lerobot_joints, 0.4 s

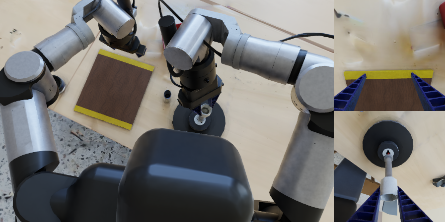R joints -113 -39 90 -89 -120 94 -56, 284 -85 190, -26 -21 -94, 62 -79 0, 33. L joints -77 47 -70 -63 82 74 65, 494 201 42, 12 -2 -99, -19 -98 0, 91. Camera 92 -1 983, 21 3 -98, 14 -99 0
{"right_j1.pos": -112.9, "right_j2.pos": -38.7, "right_j3.pos": 90.3, "right_j4.pos": -89.1, "right_j5.pos": -120.1, "right_j6.pos": 94.0, "right_j7.pos": -55.8, "right_grip.pos": 32, "left_j1.pos": -77.3, "left_j2.pos": 46.7, "left_j3.pos": -70.0, "left_j4.pos": -63.2, "left_j5.pos": 81.6, "left_j6.pos": 73.7, "left_j7.pos": 64.9, "left_grip.pos": 88}

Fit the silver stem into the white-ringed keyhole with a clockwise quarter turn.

{"right_j1.pos": -113.7, "right_j2.pos": -37.9, "right_j3.pos": 93.2, "right_j4.pos": -89.1, "right_j5.pos": -120.8, "right_j6.pos": 91.4, "right_j7.pos": -56.8, "right_grip.pos": 0, "left_j1.pos": -77.3, "left_j2.pos": 46.7, "left_j3.pos": -70.0, "left_j4.pos": -63.2, "left_j5.pos": 81.6, "left_j6.pos": 73.7, "left_j7.pos": 64.9, "left_grip.pos": 87}
